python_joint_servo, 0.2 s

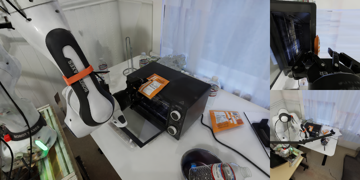R joints -20 8 -20 -161 133 98 -80, 475 -160 227, 99 12 -4, 4 0 100, 64. Camera 153 -582 632, 42 66 -62, 82 -57 -6
arm.servo_j([-0.349, 0.139, -0.351, -2.817, 2.315, 1.710, -1.391])
arm.gripper.move(0.064)

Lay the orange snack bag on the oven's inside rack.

arm.servo_j([-0.345, 0.148, -0.341, -2.801, 2.317, 1.719, -1.386])
